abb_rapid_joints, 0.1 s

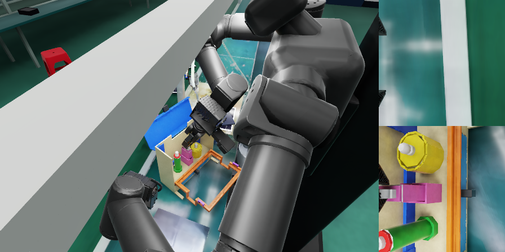R joints -88 -5 125 -130 39 65 89, 283 39 152, 38 -13 -91, 31 95 0, 10. L joints -18 68 -40 -108 117 48 55, 331 324 44, 16 0 -99, 5 -100 1, 62. Camera 47 545 788, 29 -67 -69, -92 -40 0
T_ROB_R: MoveAbsJ [-88.2,-4.9,124.9,-130.4,38.9,64.6,88.8], vmax, fine, tool0;
T_ROB_R: g_MoveTo 10.0;
T_ROB_L: MoveAbsJ [-18.1,67.6,-40.3,-108.4,117.2,47.8,54.8], vmax, fine, tool0;
T_ROB_L: g_MoveTo 62.5;

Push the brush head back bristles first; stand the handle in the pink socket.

T_ROB_R: MoveAbsJ [-87.4,-4.7,125.5,-129.6,39.1,64.6,88.2], vmax, fine, tool0;
T_ROB_R: g_MoveTo 0.0;
T_ROB_L: g_MoveTo 63.1;
